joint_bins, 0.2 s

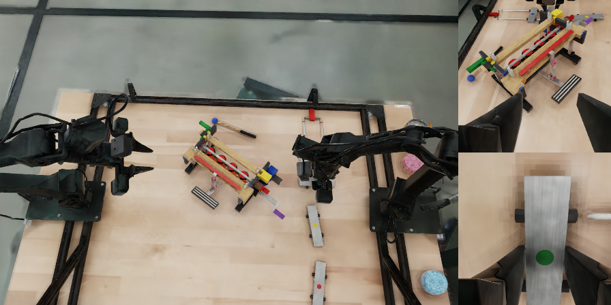R joints -23 92 42 -39 1 -23, 93 -255 15, 0 0 -100, 100 0 0, 28. L joints 14 36 41 -42 1 7, 47 229 244, 16 -80 -59, -99 -14 -8, 42. Camera -305 29 1070, 42 0 -91, 3 -100 2

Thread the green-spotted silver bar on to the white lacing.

125 128 128 128 128 125 0 128 128 128 128 128 128 135
